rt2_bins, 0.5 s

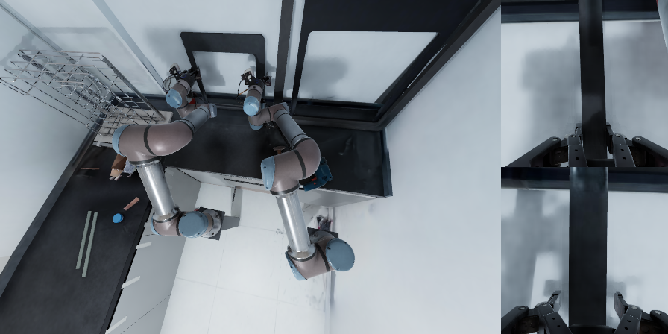R 870 143 260, 97 1 -23, -1 100 1, 76. L 869 547 267, 97 1 -23, -1 100 0, 33. Camera 81 -5 954, 30 14 -94, 18 -98 -9

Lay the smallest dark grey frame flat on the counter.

0 128 129 128 126 128 128 150 128 128 128 128 128 128 255
